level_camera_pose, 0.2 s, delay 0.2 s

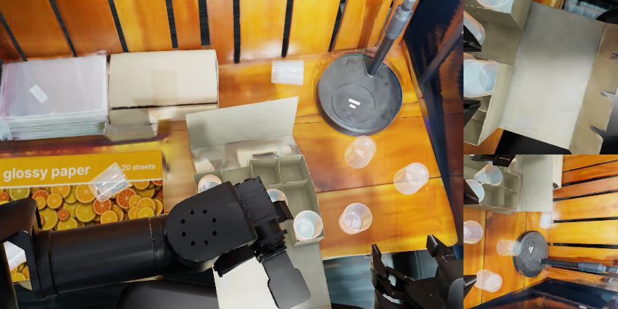R 243 766 93, -13 57 81, 99 0 16, 74. L 31 907 130, 0 100 1, -90 1 -43, 53. Camera 974, 0 96 29, 100 0 0
R561691273487557581599500516074 L508727283500600501410501457053

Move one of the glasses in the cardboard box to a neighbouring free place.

R561691273487557581599499516073 L508726282500600501410501457027
